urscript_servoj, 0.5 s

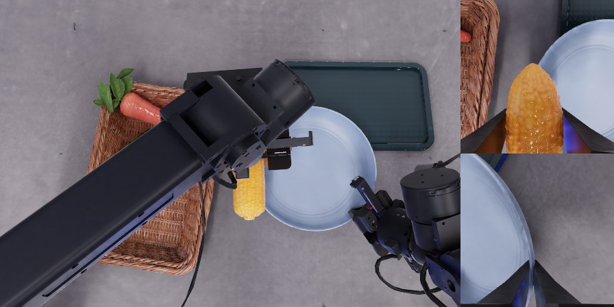R joints 18 61 35 -35 -12 69, 228 -186 71, 35 33 -87, -65 -59 -49, 4. L joints -51 116 110 -70 -5 -51, 303 -23 139, 19 -13 -97, 4 -99 14, 43. Camera 131 2 754, 27 0 -96, 0 -100 0
servoj([0.3145, 1.0638, 0.6125, -0.6127, -0.2016, 1.2059]) # right
rq_move(242) # right
servoj([-0.8834, 2.0296, 1.9142, -1.2210, -0.0823, -0.8951]) # left
rq_move(130) # left

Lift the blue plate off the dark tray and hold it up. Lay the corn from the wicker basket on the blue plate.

rq_move(255) # right
servoj([-0.9430, 2.2207, 2.1045, -1.1833, -0.1050, -1.2085]) # left
rq_move(255) # left
